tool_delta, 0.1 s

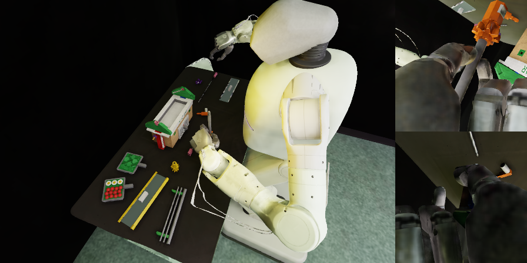R 105 646 1120, -37 93 -4, 92 38 7, 23, tips -31 -81 198, -27 -107 197, -15 -76 100, 4 -80 92, 22 -87 79. L 59 713 606, 34 59 74, -83 -19 53, 8, tips -29 95 189, -29 110 189, -12 79 98, 5 80 91, 24 86 80. Camera 863, 0 76 65, 100 0 0

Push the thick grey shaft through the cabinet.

R500500500500500500502i500500500l500500500 L490517496487487495492t500500500m500500500r500500500
